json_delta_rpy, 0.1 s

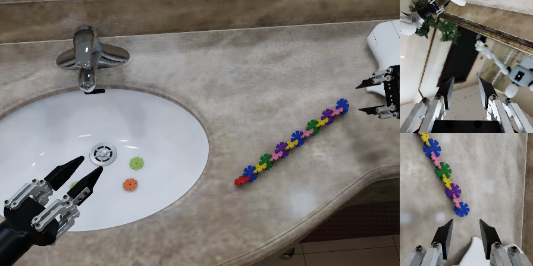R 676 -391 80, 47 34 -82, 85 7 52, 40. L 459 91 280, 72 -70 0, 64 66 -39, 44. Camera 82 -33 963, 52 -4 -85, -8 -100 0

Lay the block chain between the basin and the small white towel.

{"right": {"position": {"x": -1.5, "y": -0.9, "z": 14.6}, "grip": 0.40}}
